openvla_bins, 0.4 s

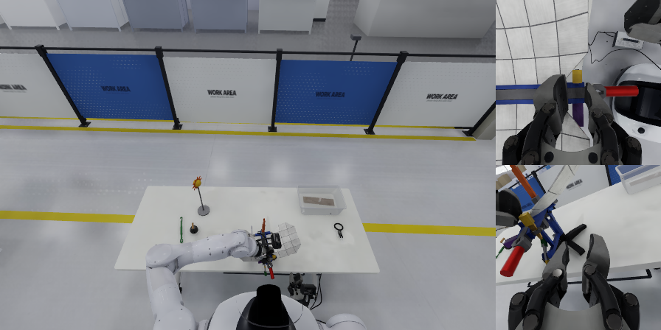R 227 538 1122, -10 -73 68, 91 20 36, 27. L 114 452 1138, 63 47 62, 14 72 -68, 21. Camera 1323, 0 -70 -71

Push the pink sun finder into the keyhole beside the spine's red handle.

128 128 128 128 128 128 58 96 94 125 133 136 125 47
